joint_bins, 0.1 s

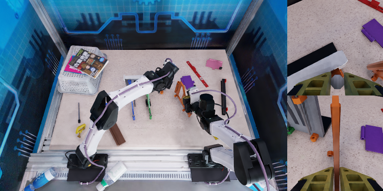R joints 11 65 18 17 -10 -6, 312 -214 114, 80 33 -49, 38 -92 0, 6. L joints -50 125 111 -37 -22 -16, 409 -96 172, 66 -22 -72, -41 -91 -10, 14. Camera -151 12 970, 49 1 -87, 0 -100 -1

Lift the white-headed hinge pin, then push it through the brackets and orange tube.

128 128 128 128 128 128 0 128 129 128 127 129 129 31
